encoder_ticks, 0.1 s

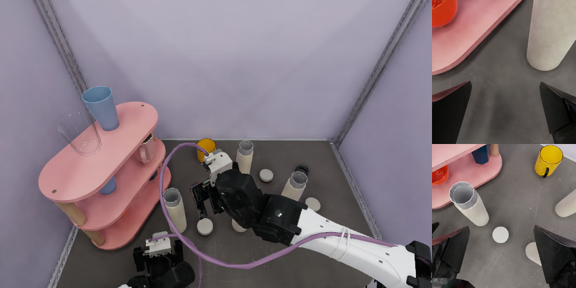R joints 62 91 88 -25 26 12, 282 63 297, 75 50 -44, 55 -84 0, 88. L joints -63 57 9 -3 -70 -43, 211 232 68, 93 24 -27, 22 -97 -9, 89. Camera -60 60 866, 67 -2 -74, -1 -100 2
2749,3079,3049,1761,2342,2189,88,1334,2697,2151,2011,1252,1555,89

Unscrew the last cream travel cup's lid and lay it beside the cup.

2748,3081,3042,1762,2347,2189,89,1329,2696,2166,2043,1229,1551,89
